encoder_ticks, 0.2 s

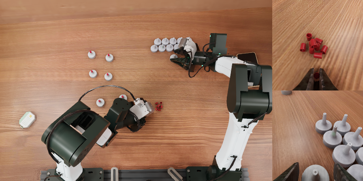R joints -3 131 75 -2 -56 -53, 478 -136 28, 35 82 -45, 92 -40 0, 43. L joints -37 111 20 55 25 14, 243 -20 13, 35 -77 -54, -90 -43 2, 9. Camera 27 9 911, 32 2 -95, -1 -100 -3
2018,3535,2904,2021,1410,1447,43,1623,3309,2279,2671,2329,2205,9

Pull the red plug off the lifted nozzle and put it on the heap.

2018,3503,2903,2027,1424,1452,42,1620,3311,2289,2664,2313,2203,22
